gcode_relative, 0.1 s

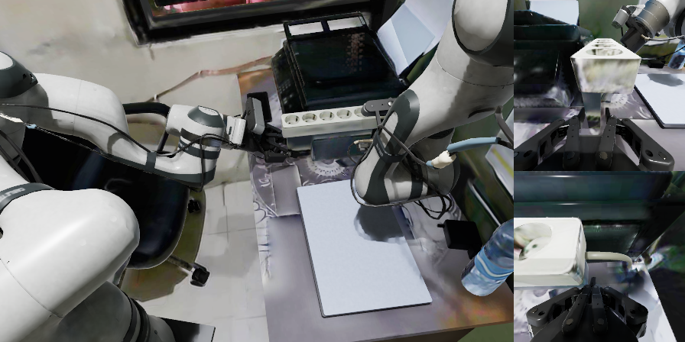R 591 -145 25, 59 13 -79, 21 -98 0, 0. L 572 73 24, 24 -86 -46, -96 -27 0, 47. Camera -103 -2 704, 64 18 -75, 17 -98 -9

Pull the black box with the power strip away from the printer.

T1 G91 G1 X-12.2 Y-5.4 Z3.3 A-0.6 B1.4 C0.1 S0.1
T2 G91 G1 X0.0 Y0.0 Z0.0 A0.0 B0.0 C0.0 S24.5
